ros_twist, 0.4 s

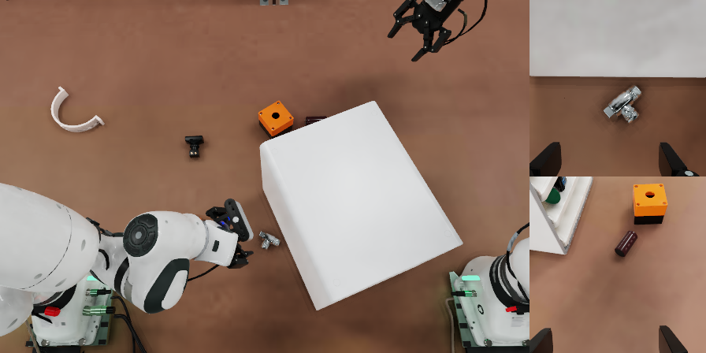R 576 -322 207, -31 48 -82, 84 55 0, 89. L 105 92 98, 19 -41 -89, -92 -40 -1, 83. Camera -112 18 1019, 38 2 -93, 0 -100 -2

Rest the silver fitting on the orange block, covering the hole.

right_twist: {linear: {x: 0.000, y: 0.000, z: 0.000}, angular: {x: 0.00, y: 0.00, z: 0.00}}
right_gripper: {position: 0.089}
left_twist: {linear: {x: -0.001, y: -0.001, z: 0.000}, angular: {x: 0.00, y: 0.00, z: 0.00}}
left_gripper: {position: 0.083}
